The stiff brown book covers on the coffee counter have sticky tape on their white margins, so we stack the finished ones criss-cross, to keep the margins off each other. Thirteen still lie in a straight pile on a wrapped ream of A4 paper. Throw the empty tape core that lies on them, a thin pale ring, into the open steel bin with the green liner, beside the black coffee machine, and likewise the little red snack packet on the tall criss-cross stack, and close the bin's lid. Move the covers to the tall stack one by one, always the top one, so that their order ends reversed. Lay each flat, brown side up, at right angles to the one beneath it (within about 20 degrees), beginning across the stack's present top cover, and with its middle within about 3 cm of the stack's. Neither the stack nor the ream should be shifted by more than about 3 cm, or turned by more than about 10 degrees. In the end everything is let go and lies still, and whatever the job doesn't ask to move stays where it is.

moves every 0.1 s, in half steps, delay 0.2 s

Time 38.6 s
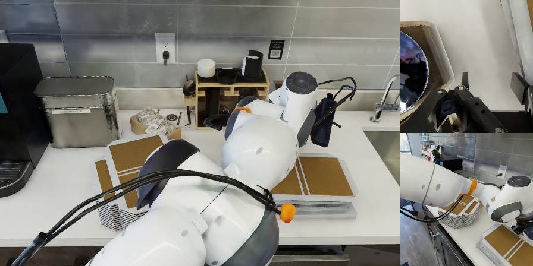C538 R573672460519586547470550419056e502595328

R506488495
R505486493
R503484495
R503484495
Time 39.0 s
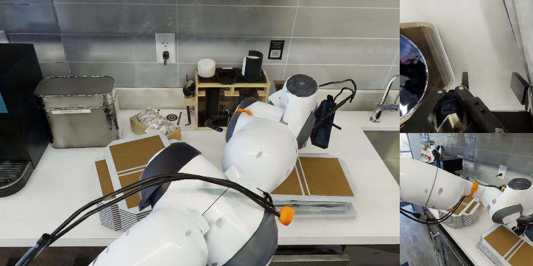C538 R574673461519586547469551420056e503597329

R502484496
R500486497
R496490498
R494494499
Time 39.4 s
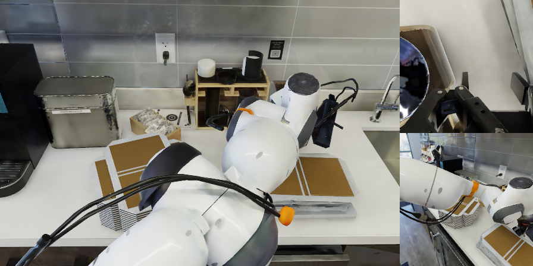C538 R575672460519587546469550419056e503598329

R493496498
R493496498
R496498498
R497498497
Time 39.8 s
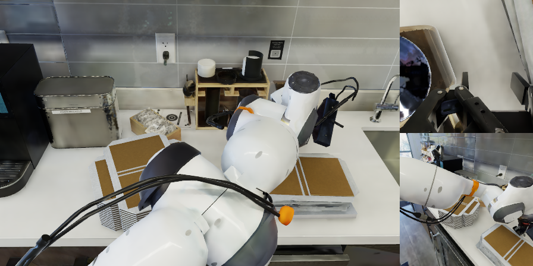C538 R575671460519587546469550419056e503597329

R497500497
R497502497
R497502497
R497502497
R497502497
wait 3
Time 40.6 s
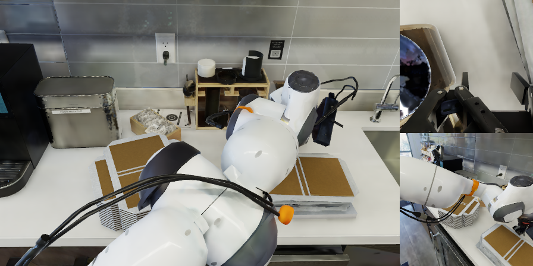C538 R574671460519587546469550419056e503597329

hold
hold
hold
hold
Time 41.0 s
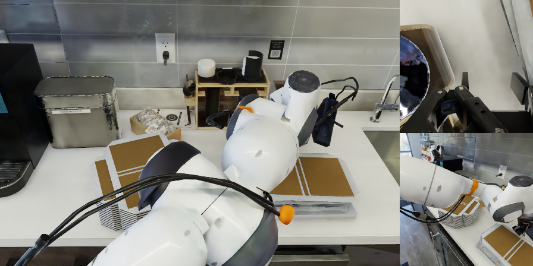C538 R574671460518587546469549419056e503597329

hold
R501498492
R502498480
R503496472
R502496465
R499498462
R497500459
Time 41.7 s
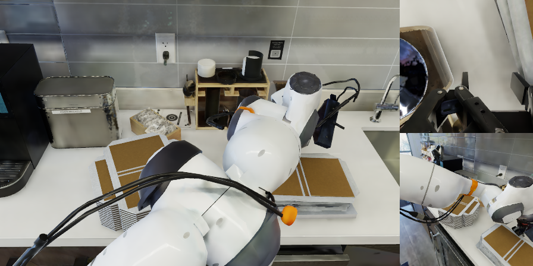C538 R574671458518587546468550419056e503595327

R494502458
R494504458
R494504458
R493504457
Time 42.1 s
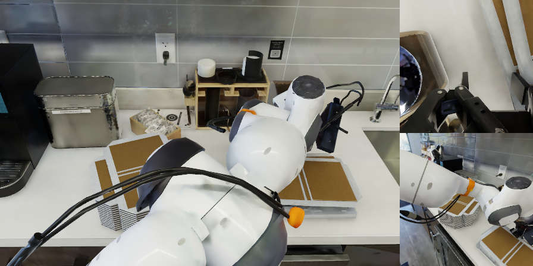C538 R575670452519587546468550420056e504590323

R494504468
R495502478
R495488488
R496474495
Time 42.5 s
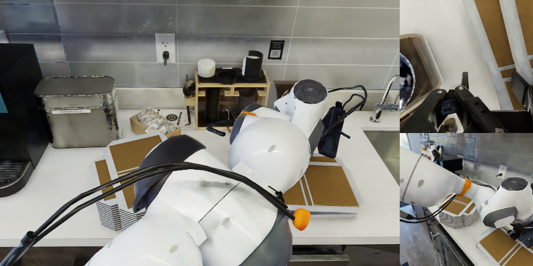C538 R574670447519587546467550420056e503586320

R497456474502494499500
R498442450502492499500
R494458401506482498500
R489480361509474495500
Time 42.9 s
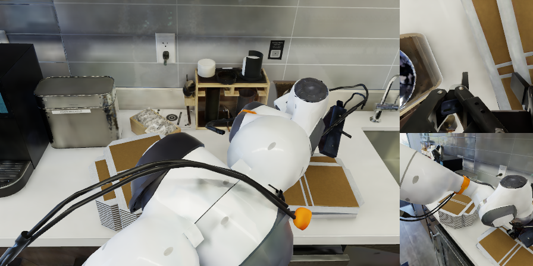C538 R574667446518586547467550420056e503583317

R486502332513468494500
R482516318515466493500
R477520319516464492500
R475516326518464490500
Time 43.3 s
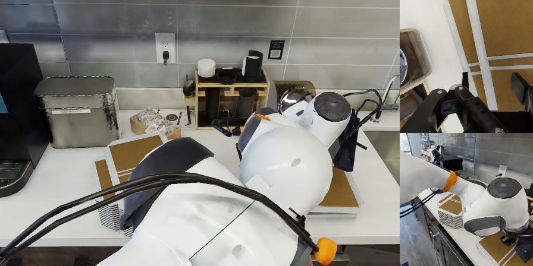C538 R573664428512584553476554420056e504575301

R478522354518466490500
R485526385518470490500
R493534448518478493500
R502536499516486494500
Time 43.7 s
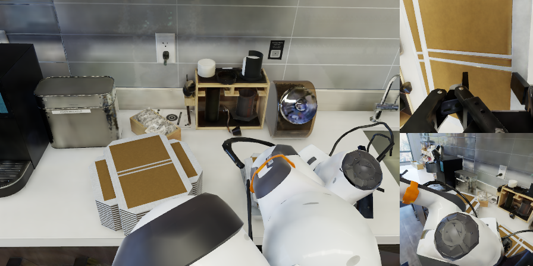C538 R570670399504581558490558419056e505571277

R509518529513492494500
R517502536511494494500
R524490529506496492500
R531486521505498491500
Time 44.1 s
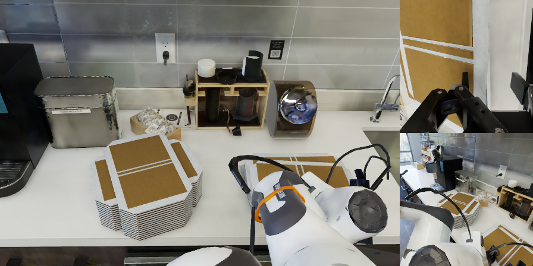C538 R566677393499578562495562422056e508575268

R535484518505500491500
R534484516505500491500
R530488514504498492500
R523494512
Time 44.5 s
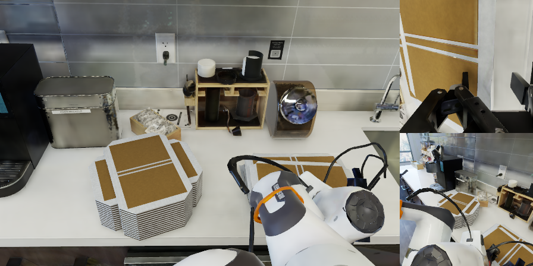C538 R566676395500578563496563423056e509576268

R512498508
R505500503
hold
hold
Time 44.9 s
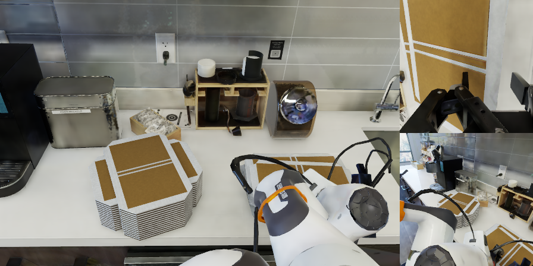C538 R569675396502577564499564423056e510577269

hold
hold
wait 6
R497500497498500501460
R497500497498500501460
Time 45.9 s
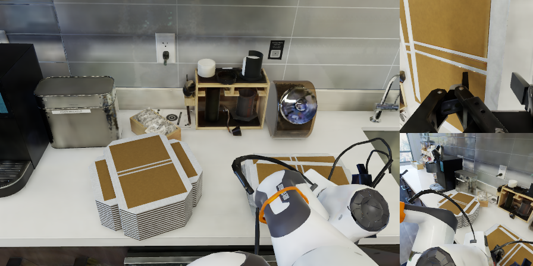C538 R570675397502576565499565424056e510578269

R497500497498500501460
R497500497498500501460
R497500497498500501469
R497500497498500501477
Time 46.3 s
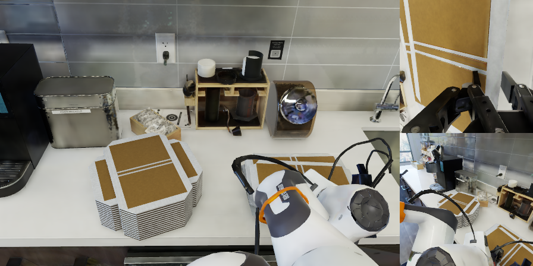C538 R570675397502576565499565424028e510578269

R496504498498500501478
R496506498498500501478
R496506498
R496506498
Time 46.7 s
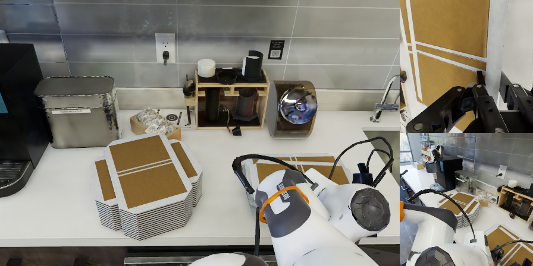C538 R570674397502576565499565424022e510577268

R496506498
R496506498
R482486500
R468468503
R458432512
R452402517
R461368535497502500481
R476346549497504500484
R483334564499504498487
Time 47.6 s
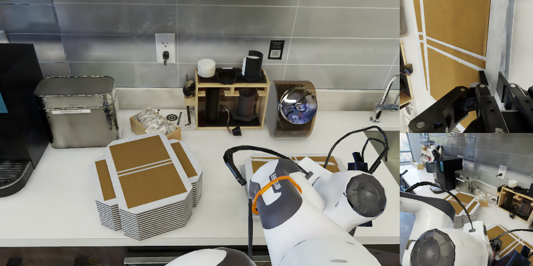C538 R565666399500576565499565424015e506573268

R485328572500504497490
R452338558500502497492
R419350541499498498495
R375380525496492498500
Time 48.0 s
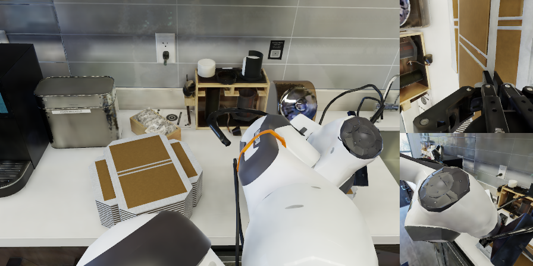C538 R558645408499577563499563422004e498565271

R346402518495488497500
R328422518493484495500
R319432520493482495498
R319436523496482495498
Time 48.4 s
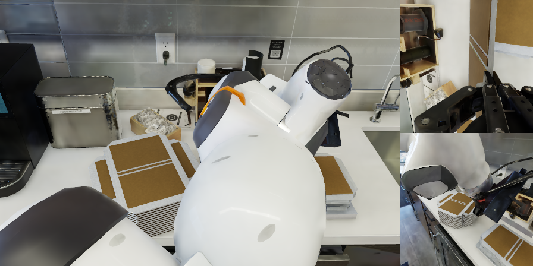C538 R537630413494581559505559419003e489558271

R323436525499482493498
R324438526502480493498
R322438530505480493498
R319440533506478495498
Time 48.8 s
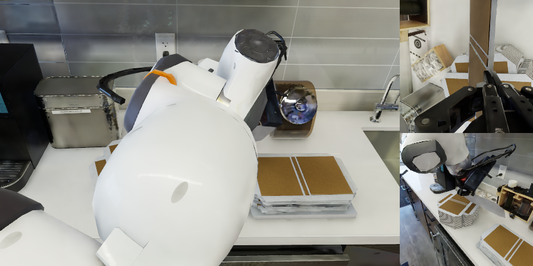C538 R505628415488586550515551416003e481554270

R316440535507478496498
R328448536510480497498
R340456539512480498498
R402482526513488500498
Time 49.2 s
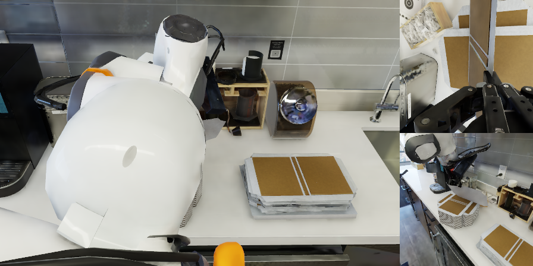C538 R475628417484589543527546415003e478552271

R457502514516494500498
R507522481516498500498
R528546449514500501498
R537576428514500501497
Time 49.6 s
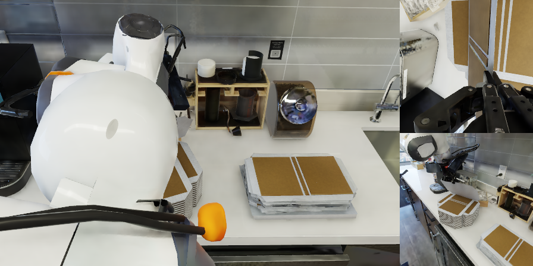C538 R459630418482589541533545417003e478552273

R537596420515500503500
R529602432517500504494
R522596445519500505492
R514576470521498503490
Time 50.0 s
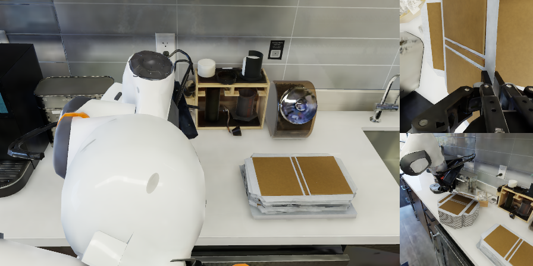C538 R464644407482589542532546417010e482555267

R511560488521498503489
R508538504520496502488
R508524516520496499488
R509498529519496497490
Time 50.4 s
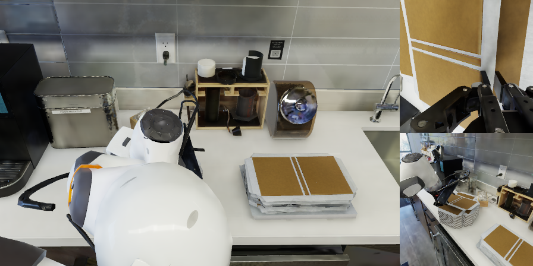C538 R466661398479587545530549418012e485557264

R508476538520498496500
R509466536519498495500e505500509
R500500500500500500500
R500500500
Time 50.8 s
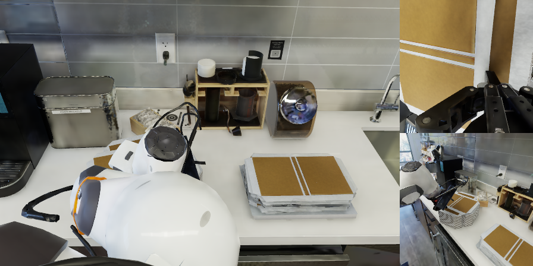C538 R466666396478586545530550419000e486557265

hold
hold
hold
hold
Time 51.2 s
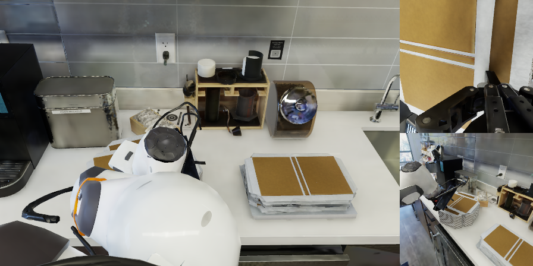C538 R466666396478586545529550419000e486557265

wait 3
R500488500500500500540
R500476500500500500540
R502464499500500500540
R505456496500500500540
R511428491502500499533
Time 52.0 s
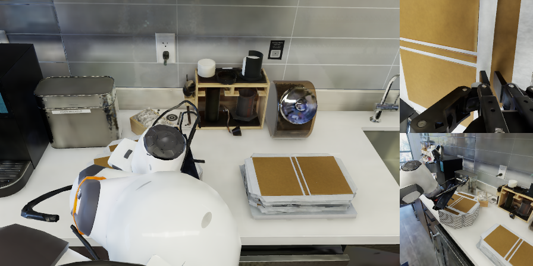C538 R465665397478586545529550418018e486558265

R516400492504500499523
R559382524512508498513
R599364563519516497500e520524458
R646382607522526498500e524510514
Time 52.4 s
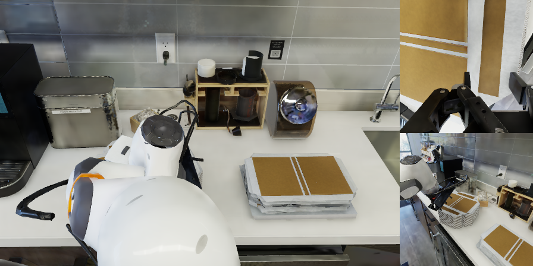C538 R465662392478590538530544415054e486558260

R676408634522530495500
R692436653521534493500
R697452666518534490500
R699458675517536489500
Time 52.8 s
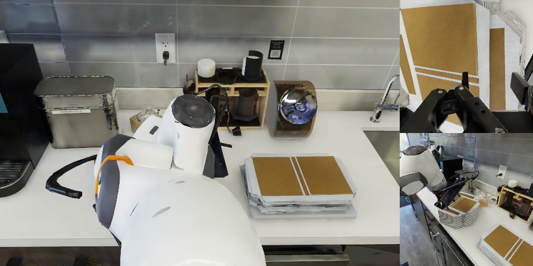C538 R483654400482588543520546414056e488560261

R699456678515534487500
R699458678516534484500e522520656
R698460673514534486500
R693470667514534491500
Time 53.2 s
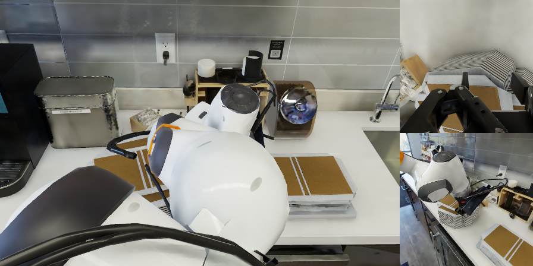C538 R511656418491588546505547412056e492560280

R691484659511534494500
R686504652509534498500
R683524652508532504500
R671544647508530506500
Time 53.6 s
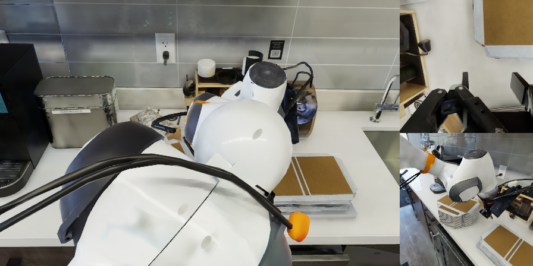C538 R538653437507587548493548413056e495566300

R664558642506530508500
R627576613506522508500
R596590587505516506500
R560592557507510505500
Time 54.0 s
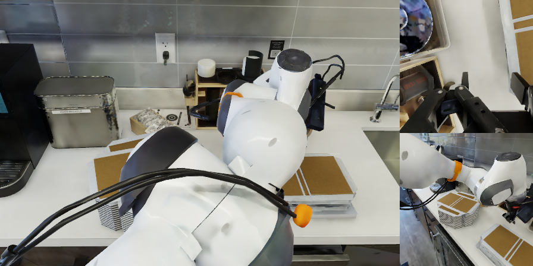C538 R561655453514587546481548415056e502581315

R539586535505508503500
R525570524505506503500
R517556520507504502500
R512540521507502502500
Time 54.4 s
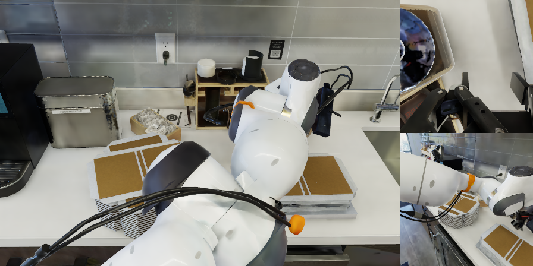C538 R569665459515588546476548415056e505594324

R509532521507502499500
R509526521507502499500
R509526521507502499500
R509526521507502499500
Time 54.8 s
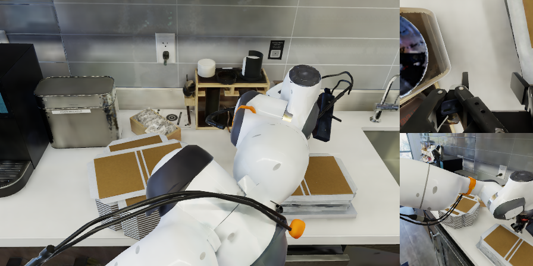C538 R570668458514588545475547415056e506596325

R509526521507502499500
R507524518506502501500
R506518513
R505508509
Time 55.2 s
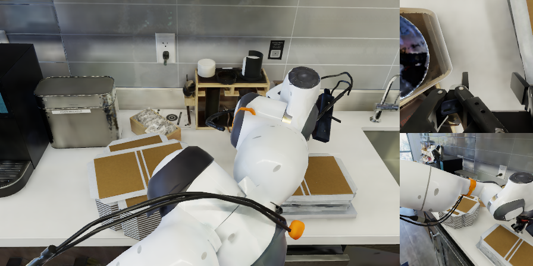C538 R570670460515587546475549416056e506597326

R504498505
R503494500
R499492498
R496496495
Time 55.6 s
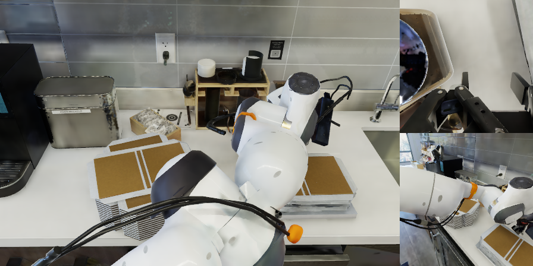C538 R571672461515587548475550417056e506600327

R496500495
R495500494
R495500494
R495500494
R495500494
R495500494
R496502483
R496504470
R499502462
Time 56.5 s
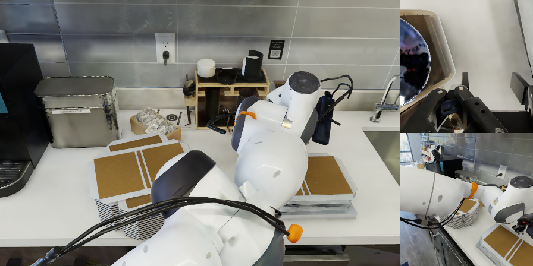C538 R571672462515586548475550417056e506600327

R501498457
R500496459
R497496459
R495498460
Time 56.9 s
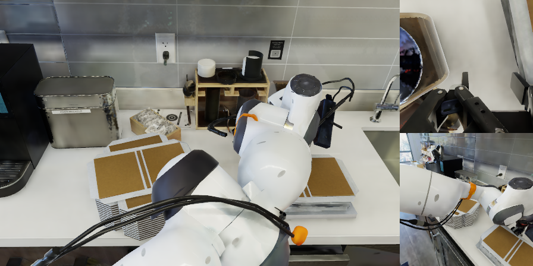C538 R572672458515587547475549417056e507598324

R495500460
R495500460
R495500460
R495502460
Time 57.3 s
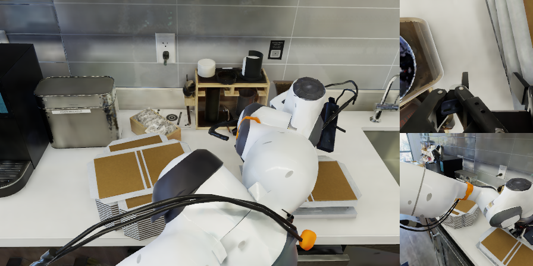C538 R572672453515587547475549417056e508594320

R495502460
R494500468
R494498477
R493486485
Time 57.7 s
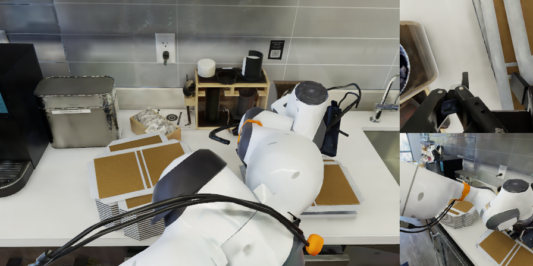C538 R572671448515587547475550417056e509591316

R494472492
R494456471
R497440446504496502500
R495456397508486501500
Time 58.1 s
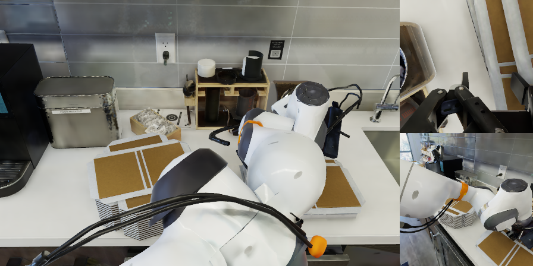C538 R572670447515587547475549417056e509588313

R493476357511476501500
R491498329516468500500
R486512317519466497500
R483514319522464498500
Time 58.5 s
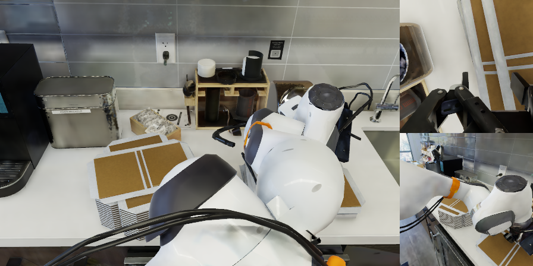C538 R573665434512586550479552417056e510582302

R479512328523462496500
R478516360523464496500e505520340
R483522392526468497500e509540363
R487530453524478498500
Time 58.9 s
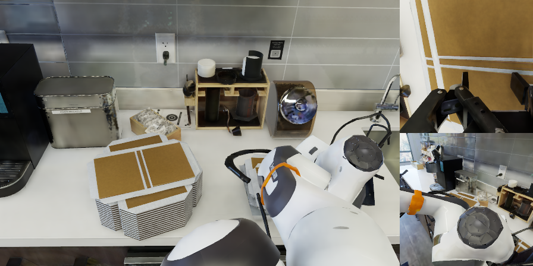C538 R573670405503583555493555417056e512579276

R492536499520486499500
R497516528517492499500
R504500533513496497500
R513486528509498495500
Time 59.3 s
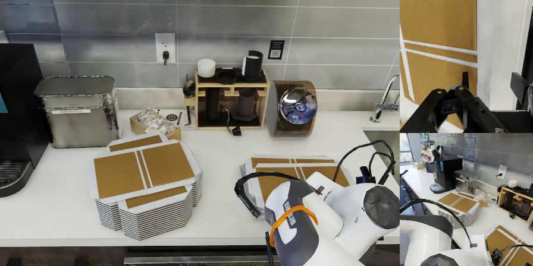C538 R570677392496580560501560420056e513584262

R521482519508500494500
R523482515508500494500
R526482512508500494500
R522486511506500495500
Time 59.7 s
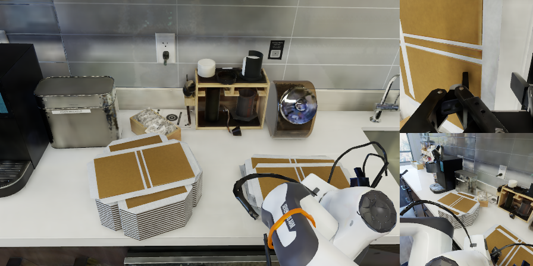C538 R568678395495578562502562422056e514586262

R515490508
R508494506
R502498506
hold
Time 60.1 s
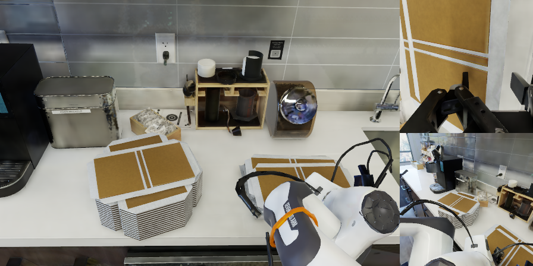C538 R570676396497577564504564423056e514586263

hold
hold
hold
hold
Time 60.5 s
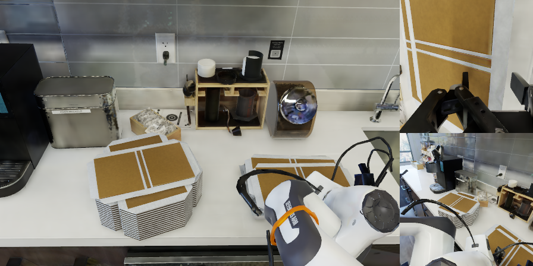C538 R571676396497577564504564424056e515586263

hold
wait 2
R502500496498500501460
R502500493498500501460
R502502493498500501460
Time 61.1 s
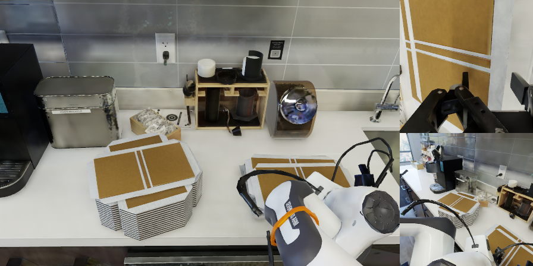C538 R571676396497576564504565424054e515586263

R499502493498500501460
R486484493498500501469
R472466495498498501474
R457436499498498501476
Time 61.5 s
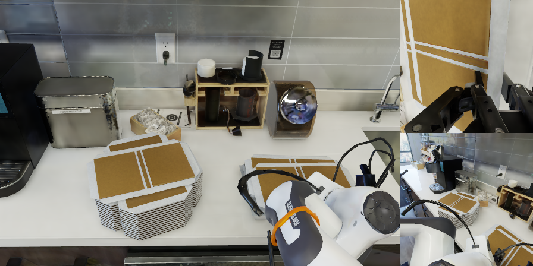C538 R571676396497576565503565424026e515586263

R446414501496498501478
R446388513491500502481
R452370524488500502485
R457362539486502501488
